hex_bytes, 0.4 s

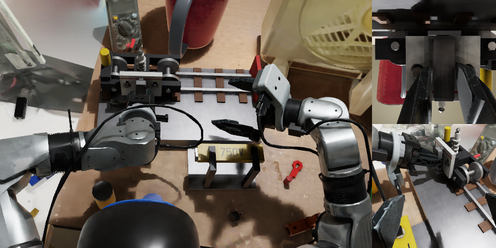R 119 547 335, -86 37 36, 39 0 92, 82. L -34 618 392, -2 49 87, -100 0 -3, 20. Camera 716, 8 88 47, 100 -9 0

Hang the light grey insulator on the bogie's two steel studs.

8008008008008008000008437F7827800800800FFF
